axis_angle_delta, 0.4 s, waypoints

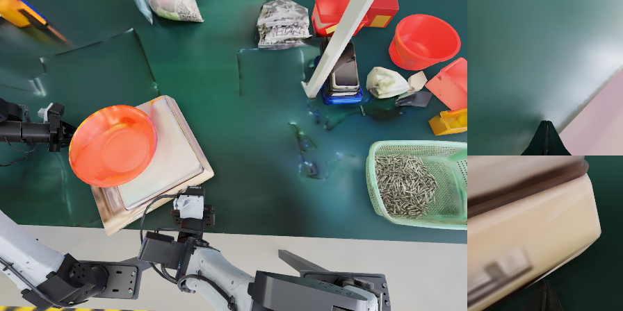R 230 72 29, 90 2 -44, 1 -100 -2, 0. L 396 447 14, 26 -69 -67, 33 -59 74, 0. Camera 141 -40 617, 32 3 -95, 4 -100 -2

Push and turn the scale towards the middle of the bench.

right position: 3.0 -0.9 1.5; rotation: 0.30 -0.73 -0.61 5.5
left position: -2.7 -1.5 0.4; rotation: -0.24 0.97 0.01 6.4
